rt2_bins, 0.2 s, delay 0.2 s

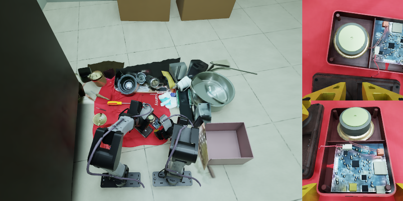R 289 -87 18, 59 56 -59, 68 -73 -1, 69. L 309 6 51, 35 -34 -87, -64 -77 4, 14. Camera -152 -36 997, 54 0 -84, -2 -100 -2

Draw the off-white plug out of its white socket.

0 128 128 128 128 128 128 93 129 124 126 128 130 128 218
